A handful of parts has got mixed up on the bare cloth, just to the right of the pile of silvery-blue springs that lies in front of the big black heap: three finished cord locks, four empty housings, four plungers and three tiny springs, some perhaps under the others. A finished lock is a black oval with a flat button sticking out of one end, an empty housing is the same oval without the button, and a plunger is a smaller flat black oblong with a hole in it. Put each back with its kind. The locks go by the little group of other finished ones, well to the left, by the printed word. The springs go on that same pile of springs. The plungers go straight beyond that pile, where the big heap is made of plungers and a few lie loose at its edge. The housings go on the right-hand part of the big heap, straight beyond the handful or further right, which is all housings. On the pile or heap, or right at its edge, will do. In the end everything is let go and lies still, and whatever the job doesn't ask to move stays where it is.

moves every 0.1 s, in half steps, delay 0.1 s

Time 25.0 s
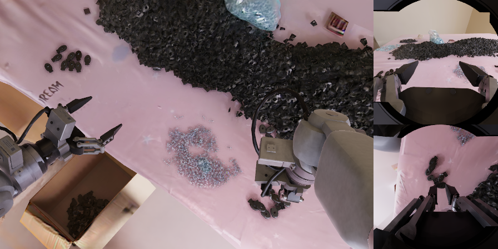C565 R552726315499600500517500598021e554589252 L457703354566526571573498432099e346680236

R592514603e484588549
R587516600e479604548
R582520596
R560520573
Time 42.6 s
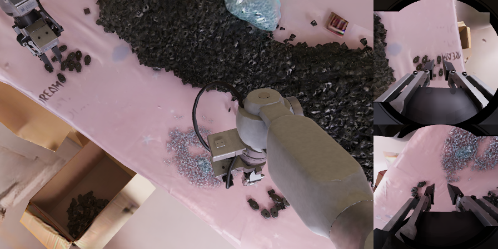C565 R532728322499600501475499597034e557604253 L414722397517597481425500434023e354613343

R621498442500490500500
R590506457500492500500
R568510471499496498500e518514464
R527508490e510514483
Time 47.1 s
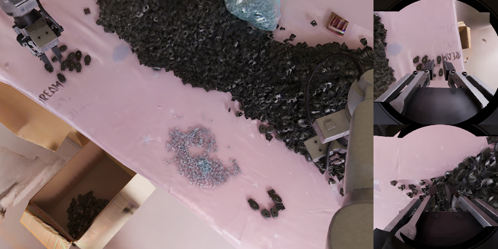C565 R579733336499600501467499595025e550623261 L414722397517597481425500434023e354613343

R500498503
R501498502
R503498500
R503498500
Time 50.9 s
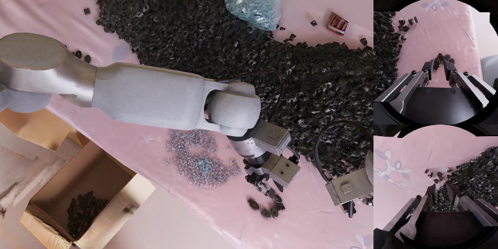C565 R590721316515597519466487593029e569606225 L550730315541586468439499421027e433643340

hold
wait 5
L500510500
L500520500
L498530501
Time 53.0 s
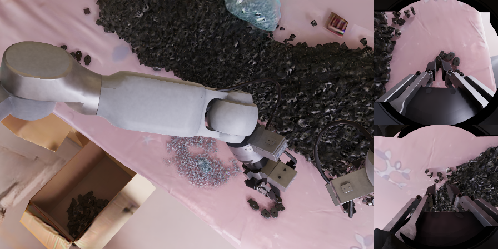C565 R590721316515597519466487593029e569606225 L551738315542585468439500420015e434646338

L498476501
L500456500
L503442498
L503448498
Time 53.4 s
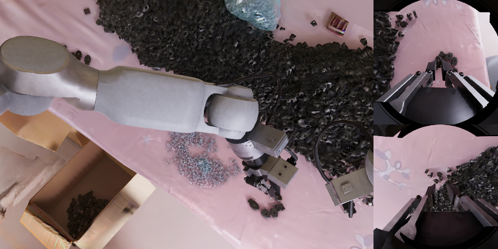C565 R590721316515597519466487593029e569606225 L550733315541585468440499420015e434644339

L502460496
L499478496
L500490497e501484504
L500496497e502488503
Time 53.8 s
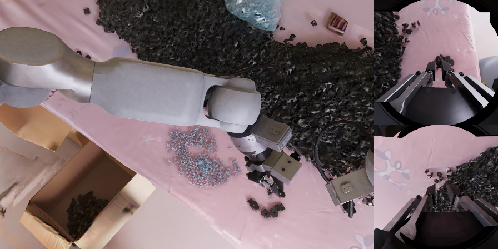C565 R590721316515597519466487593029e569606225 L550727315542585468440499420015e433641341

hold
hold
hold
hold
hold
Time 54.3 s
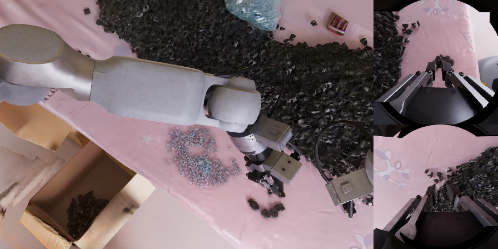C565 R590721316515597519466487593029e569606225 L550727315542585468440499420015e433640341

hold
hold
L480496517
L461492532501496502490
L430492560502492503490
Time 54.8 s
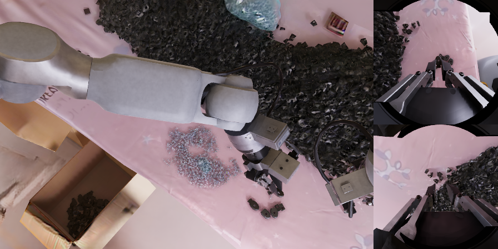C565 R590721316515597519466487593029e569606225 L548726317542585468440500420015e430639343

L414492565501490502490
L402496576500488503490
L401498572500490503490
L401498574500492503490e410472520
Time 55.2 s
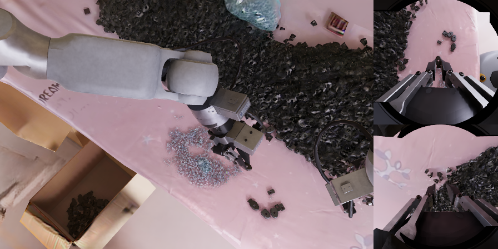C565 R590721316515597519466487593029e569606225 L530725332543586472447499415015e412636349

L399500576500490503490e412470516
L399502578502490503490
L398502577502490503490
L399504576500490503490
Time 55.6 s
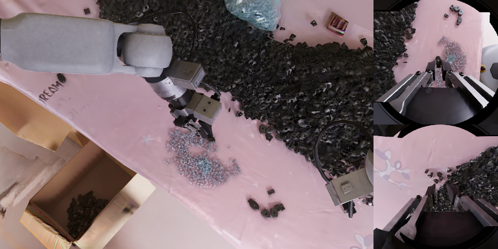C565 R590721316515597519466487593029e569606225 L509725349543587476453499412015e394631352

L399504578500490503490
L398506581500488503490
L398504584501488502490
L396508585502488503490
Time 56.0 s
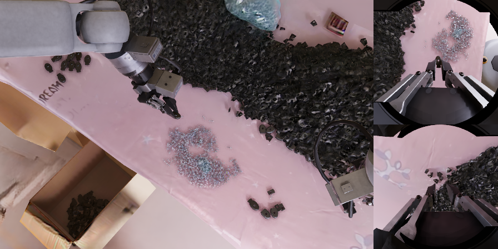C565 R590721316515597519466487593029e569606225 L488726365544588480460499408015e378628350

L396508585501488504490
L396508585500488503490e446508481
L396508591501486502490e450512480
L398512587501484502490
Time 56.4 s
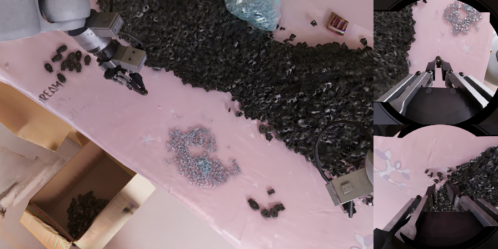C565 R590721316515597519466487593029e569606225 L467727382544589484467499406015e366627347

L396512585501486502490
L395512586501488502490
L390516590500486503490
L389520588500486503490
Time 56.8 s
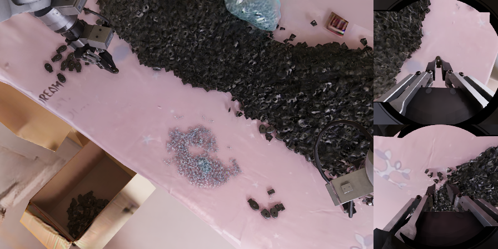C565 R590721316515597519466487593029e569606225 L447729399545589488475499403015e360628345

L387522590501484502490e498524494
L392526583501486502490e509530498
L402526579501486502490
L429528558500490503490
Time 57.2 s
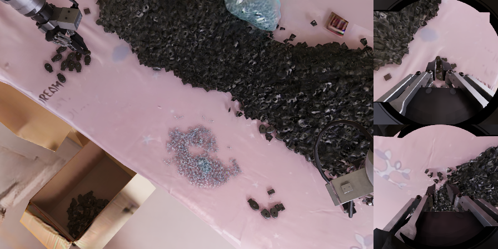C565 R590721316515597519466487593029e569606225 L426733415545589492483500401015e361631344

L452528539500492503490
L476518518500494500514
L488506507500498500509
L494502502500500500506
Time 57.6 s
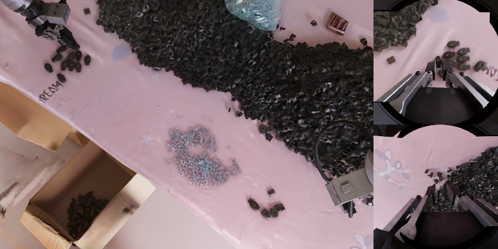C565 R590721316515597519466487593029e569606225 L419737422545589494487500401020e365634346

hold
hold
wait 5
R477504492498502504500 L500484500
R455506486495506506500 L500468500
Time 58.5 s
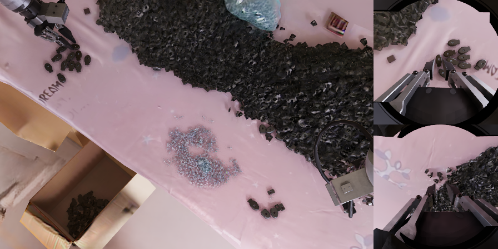C565 R589721315515597519467487593029e569606225 L418737422545589494487500401023e365634345

R420510480493508510500 L501444502
R399512476490510513500 L503432500
R381516472488510514500 L504440499
R377518470488510514500 L504456499
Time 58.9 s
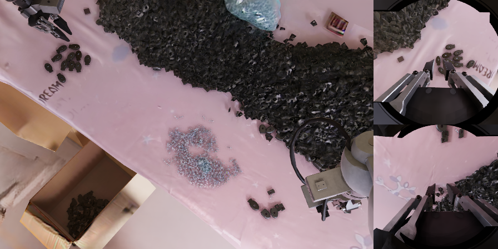C565 R574723311509599511475491596029e569607225 L418727422545589494487500401023e361630345

R382522469488508514500e500526507 L503478498
R392522473488508511500e499530508 L502492499
R418522481493506510500
R446520488495504506500
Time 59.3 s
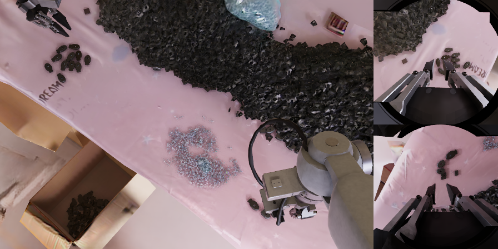C565 R552727305501600503482497598029e569610227 L419723422545589494487500401023e359628344

R478512491
R489504498
hold
hold
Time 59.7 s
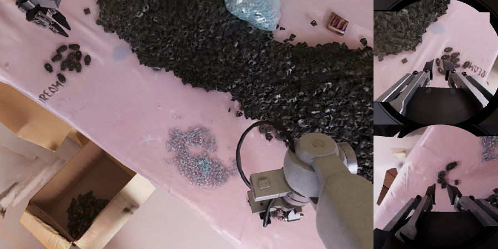C565 R547729304500600501484499599029e568612229 L418723421545589494487500401023e359628344

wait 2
R500514500500480500506
R503528500500460500506
R504534499498474501505
R505532496
R504524499
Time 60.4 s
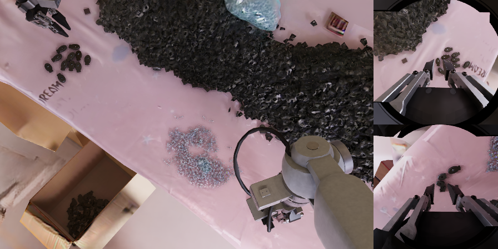C565 R547733304498600501467499594035e568613231 L418723421545589494487500401023e359628344

R503520498
R503514500
R504512499
R503508500502500499464
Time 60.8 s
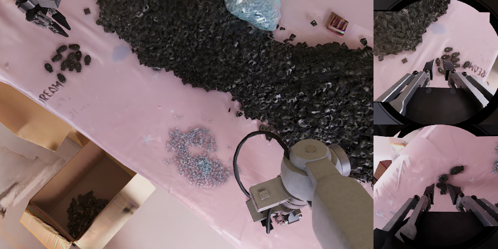C565 R547737304498600501467499594035e567615232 L418723422545589494487500401023e359628344

R502504499502500499464
R502502499500498500476
R503500498499498498479
R505500496499500498479
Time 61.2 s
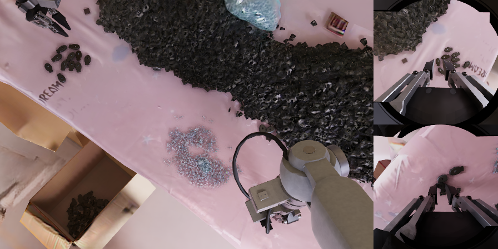C565 R547737304498600501467498594022e567615232 L418723422545589494487500401023e359628344

R503502498500500500479
R502488499
R502474499
R501454502
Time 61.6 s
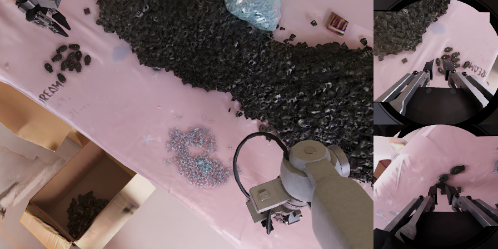C565 R548736304499600501467499594022e567614231 L418723422545589494487500401023e359628344

R500442503
R498448504e506488481
R497460502e505496484
R497480502
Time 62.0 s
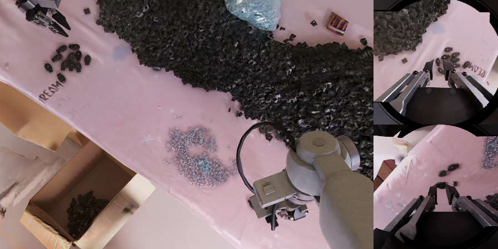C565 R548727304499600501467499594022e568611228 L418723422545589494487500401023e359628344

R497492502
hold
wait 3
R510498523
R519498546503500498490
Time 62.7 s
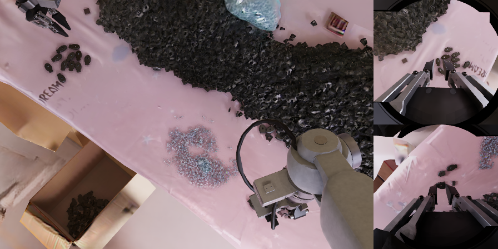C565 R548725305499600501467499594022e568611229 L418723422545589494487500401023e359628344

R537504582506502495490
R545510604506502495490
R553514618506502495490
R556516618506502495490e460544583
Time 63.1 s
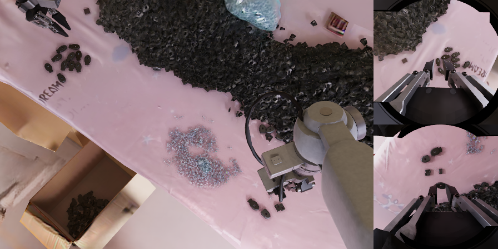C565 R554726322501600505466496594022e564614240 L418723422545589494487500401023e359628344

R557522612506504495490e453550580
R554524605508506497490
R542524576505504496490
R533522548
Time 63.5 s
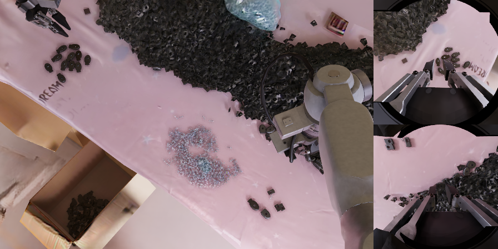C565 R563730344503600509466492594022e555621255 L418723422545589494487500401023e359627344

R520516520502502499514
R509506506502502499509
R506502498500502500507
hold
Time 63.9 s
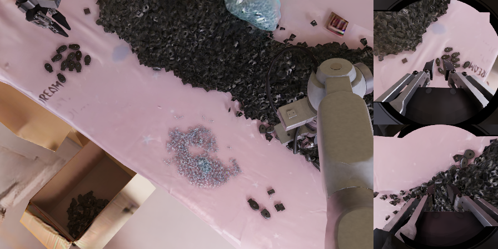C565 R566732348504599510467492594030e551624261 L418723422545589494487500401023e359627344

hold
hold
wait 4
R504484489500500497500 L520500483501502502505
R510470480 L540500463502506503505
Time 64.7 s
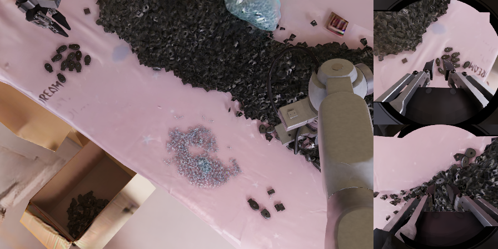C565 R566732347504599510468492594030e552624259 L418723421545589494487500401024e359627344

R530458450504498495500 L574500432502514503500
R542456426507498492500 L597502412502518503500
R551462402507500492500 L607502400502522503500
R544466399507498492500 L608502397501522504500
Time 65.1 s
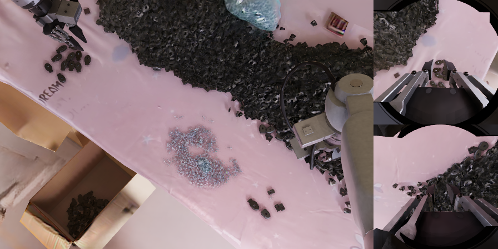C565 R575725335508599513468490594030e561617245 L432723409541591493480502402027e356626343

R541476402507496492500 L604502399501520504500
R539484408507498492500e531492384 L609502398502522503500e523522508
R524496432505498494500e519504416 L604502399502522503500e530526510
R512504456 L608504397502520503500
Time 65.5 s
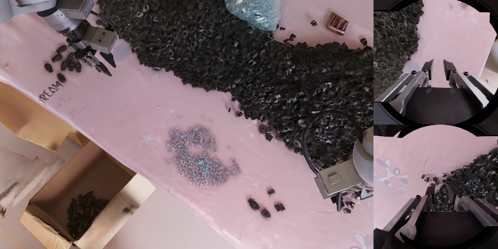C565 R585720316515597517467488594030e569613224 L452724390536593490467503406027e359627344

R498504484 L604504399502520503500
R501502494 L603504398501520504500
L600504403501520504500
L601502404502520503500
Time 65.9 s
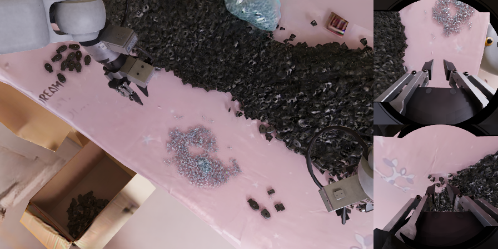C565 R586721312515597518467487593030e570613218 L474725370531594487454503411027e370631348

L599504406502518503500
L599504406501520502500
L598504407500520503500
L597504410501518504500
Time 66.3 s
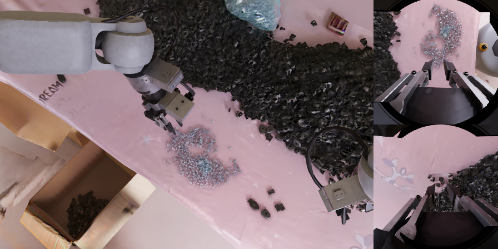C565 R586721312515597519467487593030e570613218 L494726351527595484442503418027e388634351

L597506410501518504500
L596508411501518504500
L594508415501516504500
L594508415501516504500
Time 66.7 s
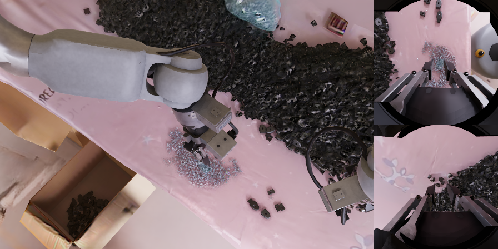C565 R586721312515597519466487593030e570613218 L515727332522596481432502427027e411636349

L592510419500516503500
L588512424500516503500
L563514448500510503500
L542514466500506503500
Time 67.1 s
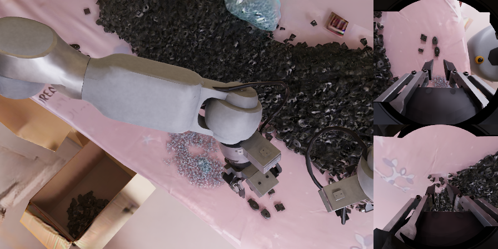C565 R586721312515597519466487593030e570613218 L533728314518596479423501436027e432637342

L517510490
L504504495
hold
hold
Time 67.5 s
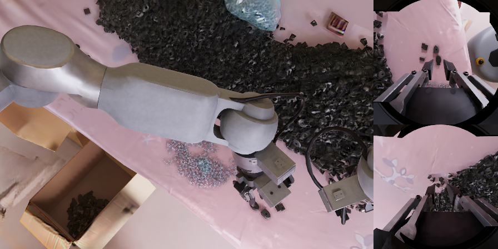C565 R586721312515597519466487593030e570613218 L537729311517596479422500437027e438638339

hold
L497516500
L497530500
L497534500
L502530499
L503524498
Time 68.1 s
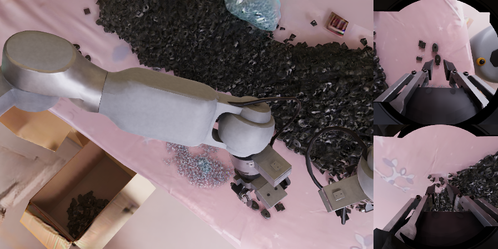C565 R586721312515597519466487593030e570613218 L536735312517596479422500437027e438640338

L502518499
L502512499
L502510499
L503506498500500500472
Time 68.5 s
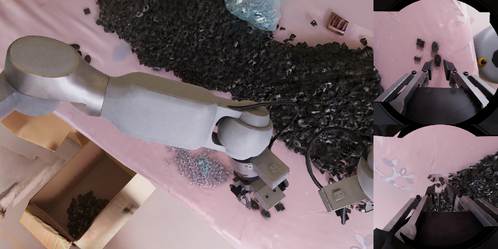C565 R586721312515597519466487593030e570613218 L536738312517596479422500437027e439642338

L503502498500500500472e507492500
L503500498500500500484
L503500500502500499486
L503500500502500499486
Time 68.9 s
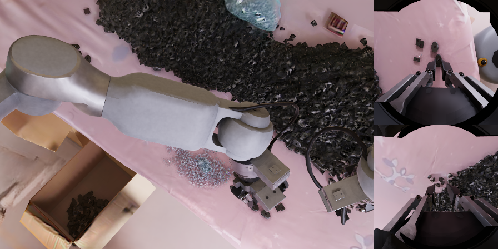C565 R586721312515597519466487593030e570613218 L537739312517596479422499437015e439641337

L502500499500502500486
L500486497
L500474500
L502454499
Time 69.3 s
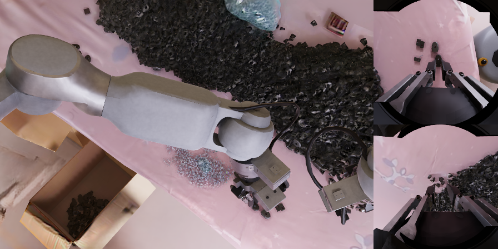C565 R586721312515597519466487593030e570613218 L537737312517596479422500437015e439640338

L502442499
L503448498
L502460499
L499480498
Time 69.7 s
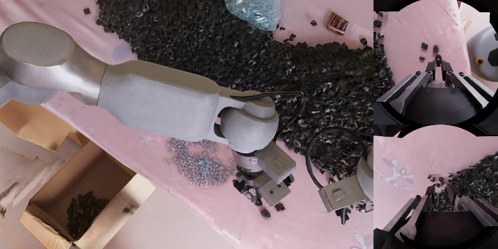C565 R586721312515597519466487593030e570613218 L537728312517596479422500437015e439635340

L502492499
hold
hold
L482494516500498500490
L465490534
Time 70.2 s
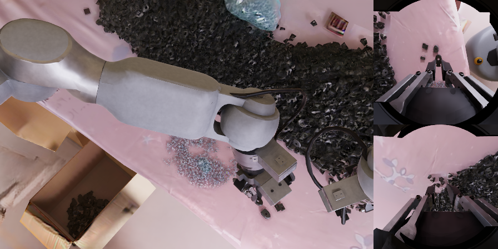C565 R586721312515597519466487593030e570613218 L536726312517596479422500437015e437634341

L441490564501496502490
L423492578501496502490
L412498589503494500490
L411498584501494502490
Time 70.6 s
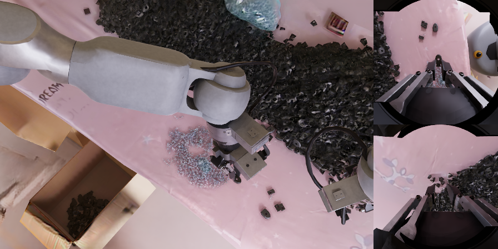C565 R586721312515597519466487593030e570613218 L523725326517597480425499434015e424632347

L410498583501496502490
L410500587503496500490
L409502588501494502490
L409502588501494502490
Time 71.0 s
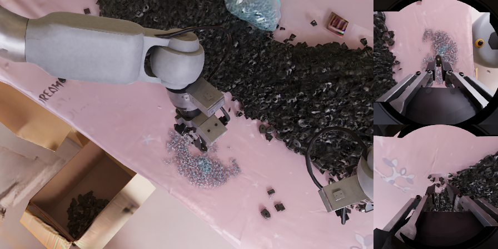C565 R586721312515597519466487593030e570613218 L504725345517597482428499431015e406628352

L411502592501494502490
L410504590501494502490
L411506594503494500490
L408506597502492503490
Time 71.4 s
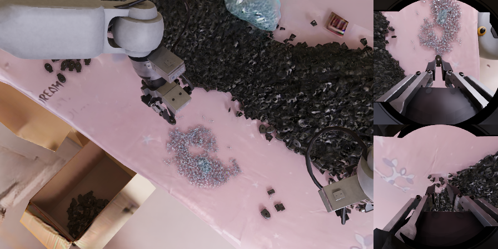C565 R586721312515597519466487593030e570613218 L485726363516597483430499429015e391626353

L408506597502492503490
L410506597503492500490
L406508598501492502490
L405510596502492503490
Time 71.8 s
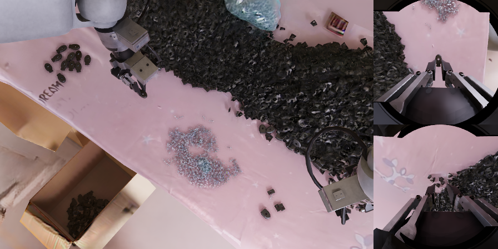C565 R586721312515597519466487593030e570613218 L466727382516598485433499426015e381625352

L404512599502492503490
L405514596501492502490e481516494
L402516599501490502490e489520496
L403518598503490500490
